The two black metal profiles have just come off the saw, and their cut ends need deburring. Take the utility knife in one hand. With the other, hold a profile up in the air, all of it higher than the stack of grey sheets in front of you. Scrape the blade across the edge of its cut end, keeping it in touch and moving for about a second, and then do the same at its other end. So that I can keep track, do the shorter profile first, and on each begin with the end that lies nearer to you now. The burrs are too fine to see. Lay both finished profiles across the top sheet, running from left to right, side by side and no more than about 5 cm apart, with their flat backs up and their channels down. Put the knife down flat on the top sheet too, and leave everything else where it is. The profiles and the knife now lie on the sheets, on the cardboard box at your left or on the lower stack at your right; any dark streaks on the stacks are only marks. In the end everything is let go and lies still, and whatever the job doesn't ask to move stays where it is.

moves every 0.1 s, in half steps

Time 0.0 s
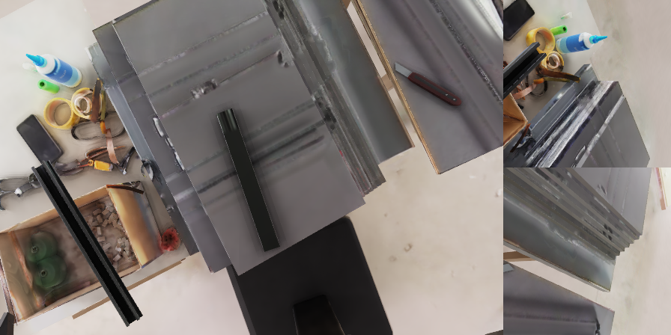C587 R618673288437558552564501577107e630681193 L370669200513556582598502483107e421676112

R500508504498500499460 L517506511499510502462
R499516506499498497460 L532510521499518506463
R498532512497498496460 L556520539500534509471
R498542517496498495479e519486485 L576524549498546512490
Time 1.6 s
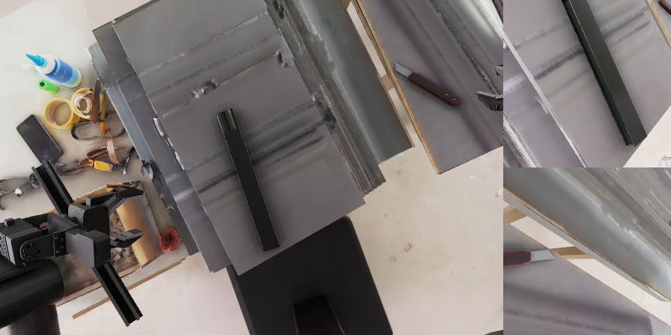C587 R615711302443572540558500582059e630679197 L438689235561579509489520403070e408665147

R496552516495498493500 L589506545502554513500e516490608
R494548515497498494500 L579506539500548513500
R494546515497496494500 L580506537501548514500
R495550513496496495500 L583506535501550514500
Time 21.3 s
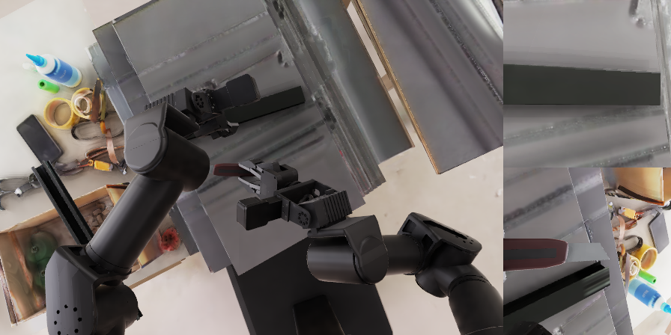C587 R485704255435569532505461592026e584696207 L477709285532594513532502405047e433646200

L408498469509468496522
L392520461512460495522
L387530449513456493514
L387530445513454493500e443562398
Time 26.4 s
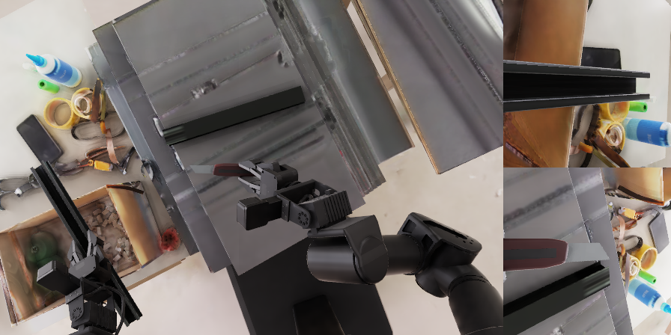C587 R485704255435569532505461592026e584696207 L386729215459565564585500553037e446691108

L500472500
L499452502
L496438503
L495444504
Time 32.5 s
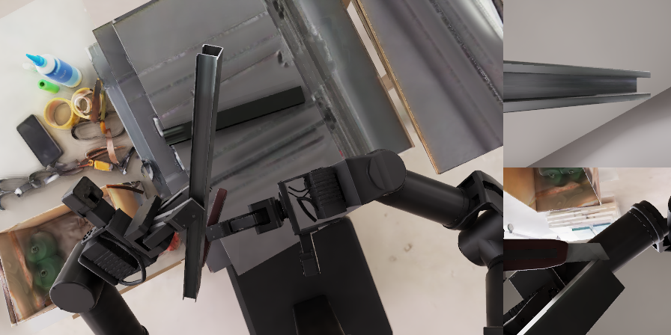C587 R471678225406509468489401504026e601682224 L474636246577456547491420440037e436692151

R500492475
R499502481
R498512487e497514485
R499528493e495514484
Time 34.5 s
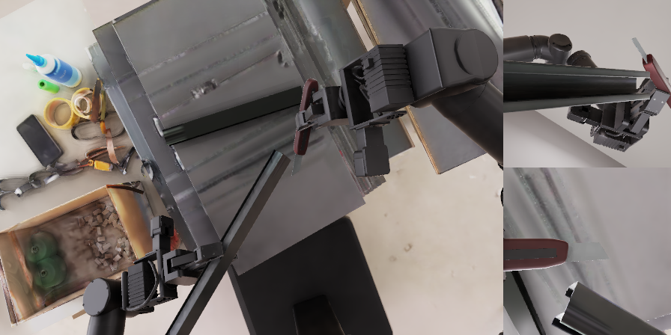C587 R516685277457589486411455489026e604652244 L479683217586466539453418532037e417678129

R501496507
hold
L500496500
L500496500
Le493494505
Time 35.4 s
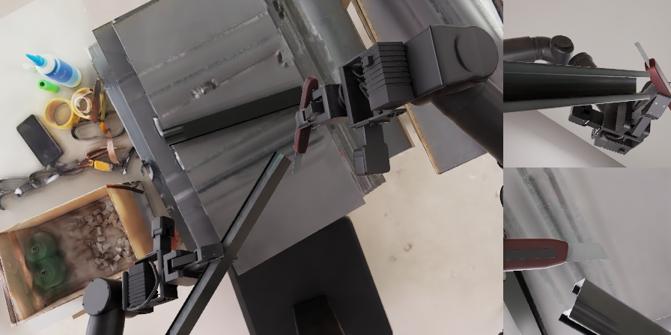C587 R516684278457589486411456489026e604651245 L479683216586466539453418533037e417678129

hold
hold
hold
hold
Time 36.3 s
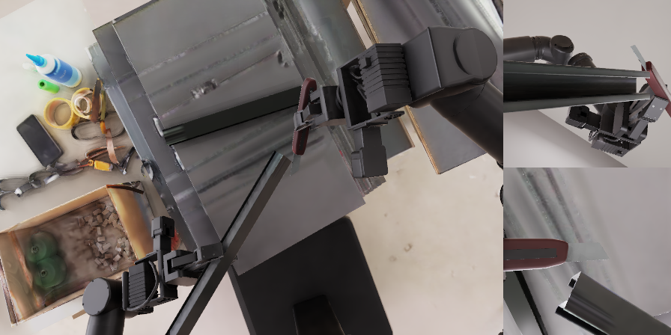C587 R514682277458590486411456489026e603650245 L479683216585465539452418533037e417677129

R482482491
R484484492e499484506
R490488502e499480506
R494488508
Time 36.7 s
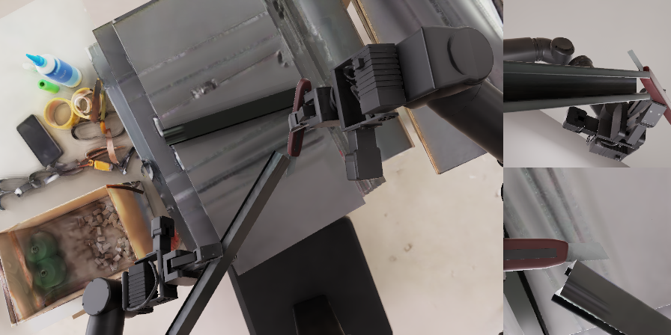C587 R512680276458590486411457489026e602648246 L478683216585465539452419532037e417677129

R494490511
R494490511
R494490511
R494490511
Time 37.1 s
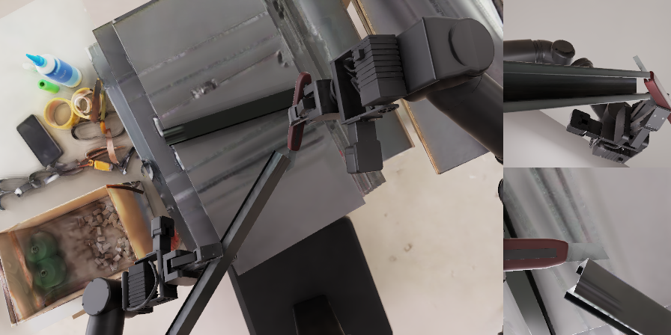C587 R512679279458590486410457489026e601647247 L478683216585465539452418532037e417677129

R494490511
R494490511e496482507
R494490511e496480507
R495488513
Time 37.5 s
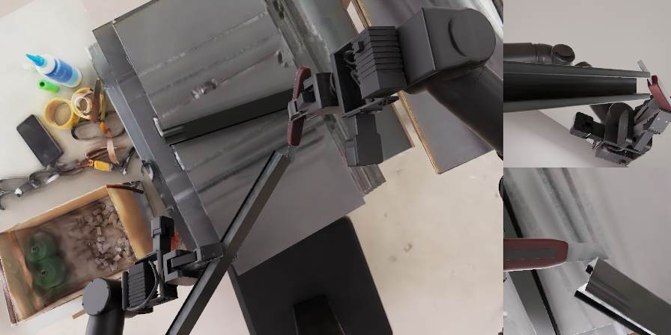C587 R512679281459590486410457489026e599645248 L479683217585465539452418532037e417677129

R493488512
R494490511
R495494497
R495498484
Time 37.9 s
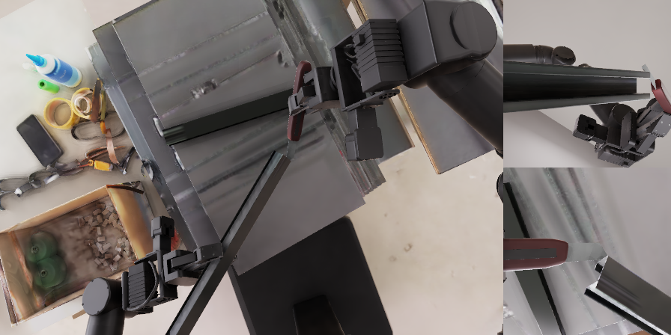C587 R512678283459590486410457489026e598644249 L479683216585465539452418532037e417677129

R497502476
R495502475
R494502477
R494502477
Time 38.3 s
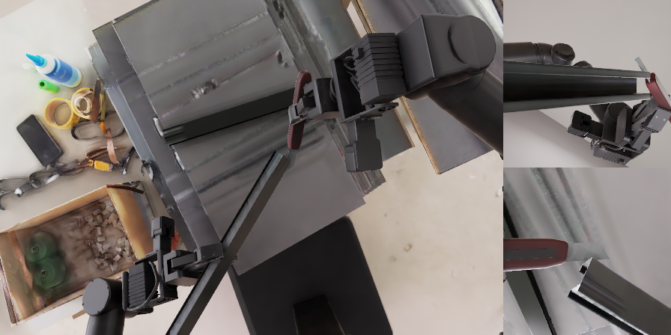C587 R512679279459590486410457489026e601645248 L479683216585465539452418533037e417677129

R501506485
R508510493e516498495
R515514501
R520518504
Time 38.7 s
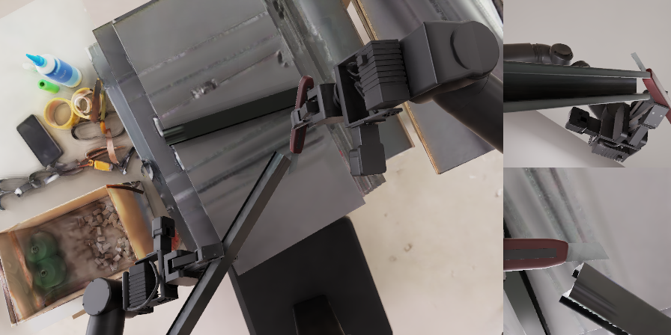C587 R513681277457589486411456488026e604645247 L479683216586466539453418533037e417677129

R521520507 L499496502
R522522509 L499496502
R513514505 L499496502
R506506501 L499496502
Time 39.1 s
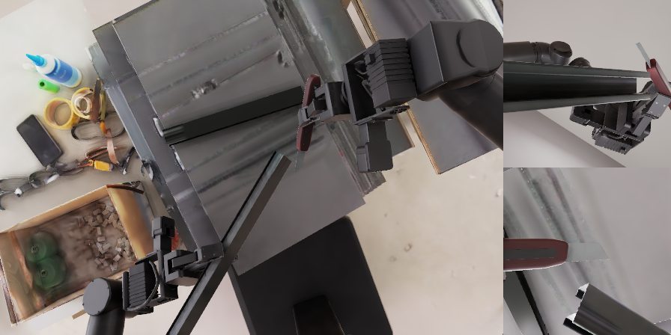C587 R517685279457589486411456489026e605646246 L479683216586466539453418533037e417677129

R500502500
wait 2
R498510490491504495490 L499496506499498497490
R497518480485508490490 L500492513499494497490
R492534460474512484490 L499488524499488493490
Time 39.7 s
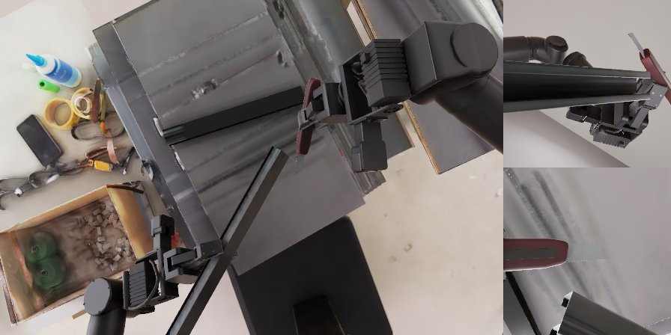C587 R517687276461590481408460497026e605647246 L478682219584464542450419531037e417678129

R489544444466516478490 L498482530497482489490
R485560426459518471490 L496480534496478486490e501498485
R484564415454518471490 L492480532496478486490e500496487
R483568407454518471490 L491486529497480489490
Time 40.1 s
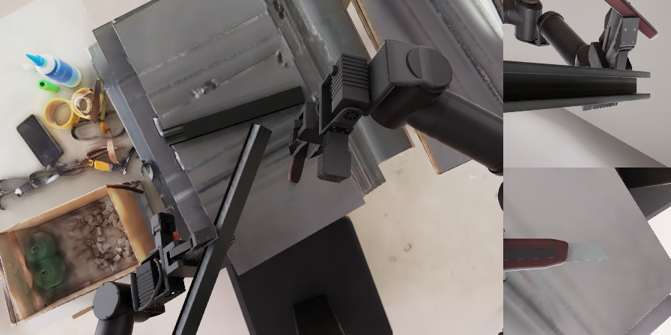C587 R514699262474587459404481520026e601652245 L477678227572458555438425524037e418678126

R483568407457520470490 L488484527498480487490
R486564425466514478490 L489488521497484489490
R490562445476508485490 L493492512497488492490
R496558473489504492490e485512499 L497496505499494497490
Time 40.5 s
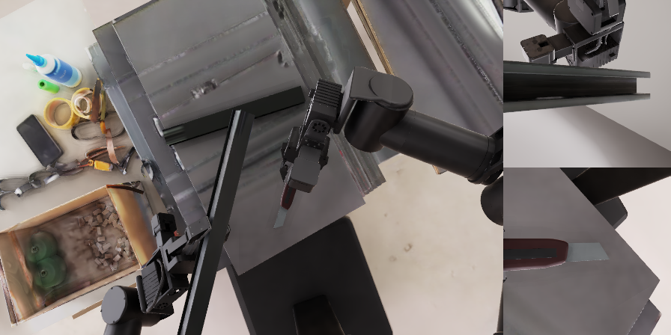C587 R511712249481580443405500531026e598658244 L475676231563455563431430519037e419679124

R498556490e487508500
R503540499
R500526500
R501522498 Le491492504
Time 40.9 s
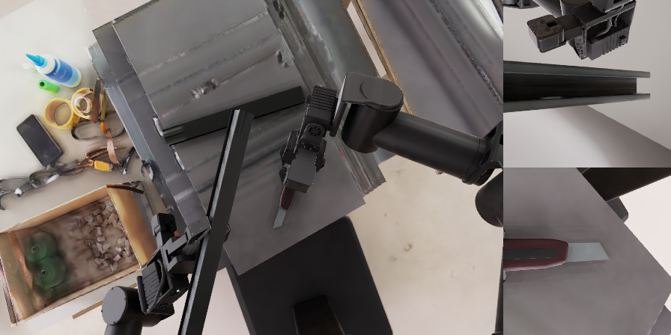C587 R511719249482580443405501531026e596659244 L474675231562455564431430518037e419679124

R500522500 Le491490504
R500514500
R499506497
R498500499500500500517
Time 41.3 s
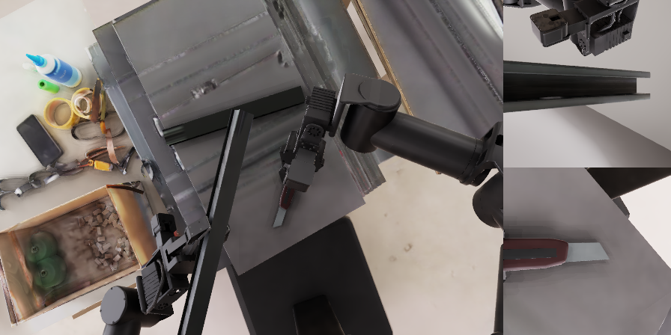C587 R512721249482580443405501531027e595660243 L474676231563455564431430519037e418678124

R500500500500500500517
R500494500500500500514
R500488500e503484508
R500490500e503484508
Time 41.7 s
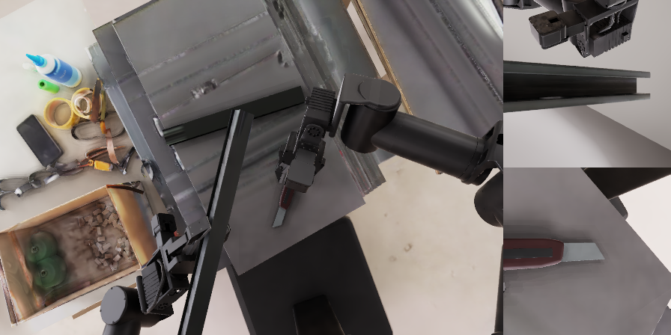C587 R511720248482580442405501531042e595659244 L475675231563455564431430518037e418678124

R502496501
hold
hold
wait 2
R502482505
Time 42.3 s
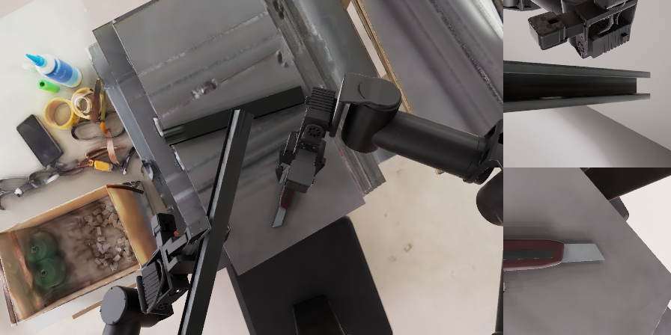C587 R512720248482580442405501531042e596658244 L474675231563455564431430518037e418678124

R503464511
R502442517
R501430519501500503500
R486422518501498514500 L497502501
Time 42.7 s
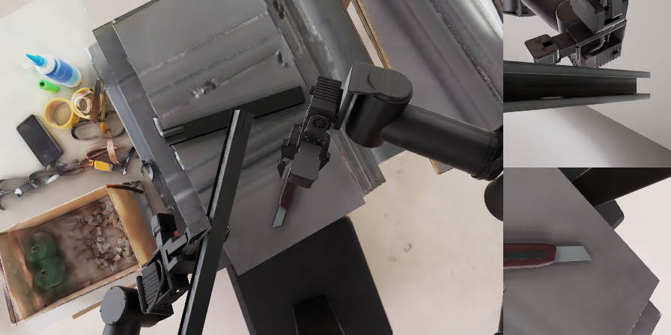C587 R512708251481579442405500531042e597654246 L474675231563455564431430518037e418678124

R472420515504496522500 L495504504498498499490
R448412509506494539529 L493506510495496497490
R430402504508494554529 L492506511493494496490
R428400503509492557519 L496506512495496497490
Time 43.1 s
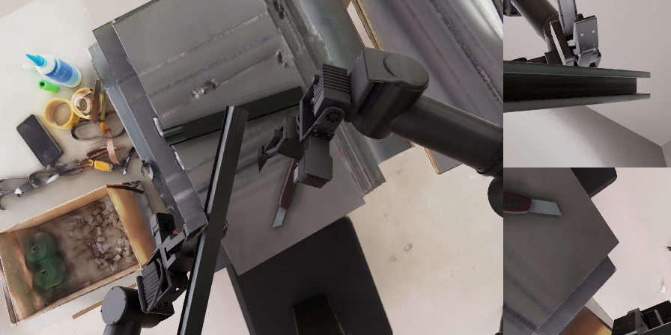C587 R500689252460573444409469526068e597652246 L473676233560456567430431518037e418678124

R429402501509492557505 L498506512495496497490
R436412502505494550500 L499504515495496497490e496496503
R444424502504494545500 L502500513495496497490e495496502
R459446501504496531500 L504498509
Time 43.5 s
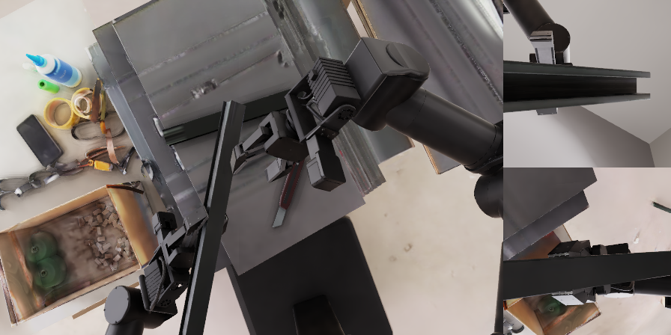C587 R488672252439557445424438520070e593653247 L473677235558458570428433519037e418678124

R472462501502498522500 L503498506498498499490
R486482501501498512500e486514497 L500500504
R496496503e490512497
hold
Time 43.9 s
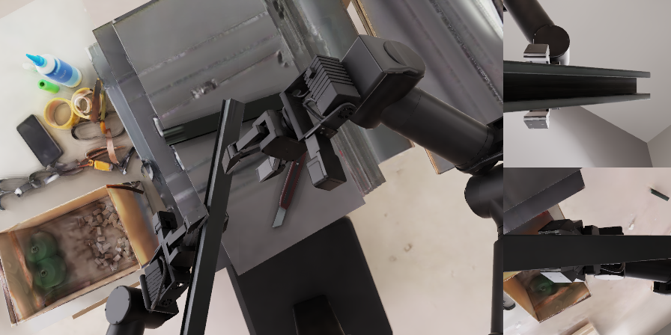C587 R485668253436553444428433519070e591655247 L473677236557458571428433519037e418678124

hold
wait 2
R486514488
R474526477503500499500
R464534465
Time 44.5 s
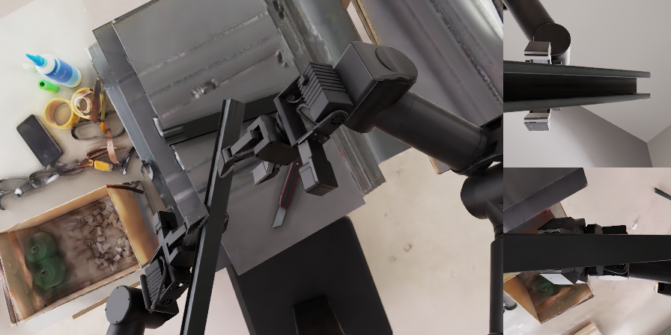C587 R482672250436553445428433519070e589656246 L473677236557458571428433519037e418678124

R460538461502500501500
R465534463
R471528469
R478520477
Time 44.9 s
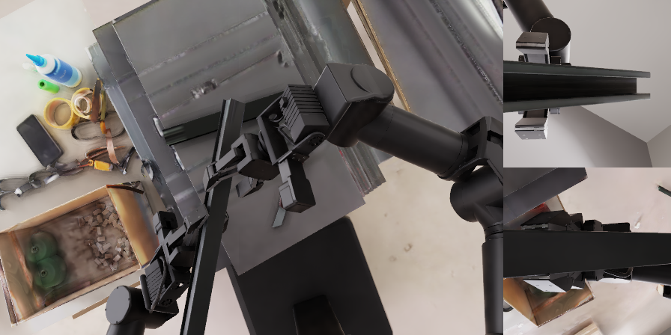C587 R475678244435554446429432518070e586659245 L473677236557458571428433519037e418678124

R481516481
R489508490
R497504494
R501502498500500500460
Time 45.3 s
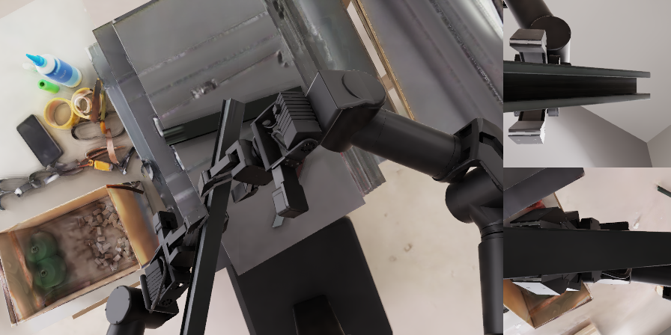C587 R473679242435553446429432518065e585660245 L473677236557458571428433519037e418678124

R500502500500500500460
R500502500500500500466
R500502500500500500485
R498500499500500500489
